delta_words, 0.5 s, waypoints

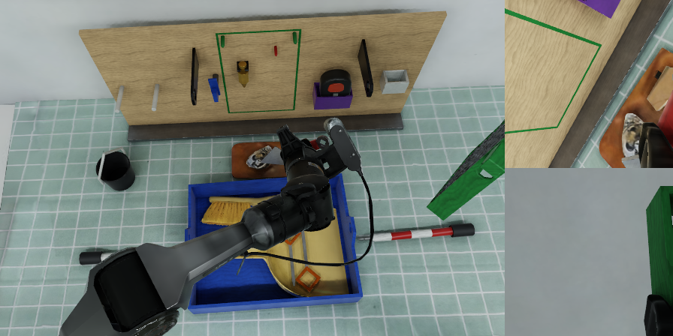R 353 401 299, -22 4 98, -19 98 -8, 5. L 60 702 383, 1 68 73, 47 64 -60, 18. Camera 858, -4 89 45, 100 4 0

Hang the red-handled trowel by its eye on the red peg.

R right 0 tipaway 0 close 5 L left 31 up 45 away 67 tipaway 10 ccw 31 tipright 40 close 18
